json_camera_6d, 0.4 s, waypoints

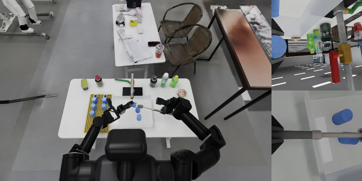R 219 171 1217, -33 42 85, 18 -85 49, 15. L -35 108 1201, 81 -43 40, 18 -46 -87, 40. Camera 1252, 1 -49 -87
{"right": {"position": [0.219, 0.171, 1.217], "rotation": [-0.926, -0.316, -0.206, 0.182, -0.853, 0.489], "gripper": 0.015}, "left": {"position": [-0.035, 0.108, 1.201], "rotation": [-0.561, -0.773, 0.296, 0.179, -0.463, -0.868], "gripper": 0.040}}

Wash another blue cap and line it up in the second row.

{"right": {"position": [0.209, 0.172, 1.214], "rotation": [-0.922, -0.328, -0.207, 0.192, -0.850, 0.491], "gripper": 0.000}, "left": {"position": [-0.035, 0.108, 1.201], "rotation": [-0.561, -0.773, 0.296, 0.179, -0.463, -0.868], "gripper": 0.022}}
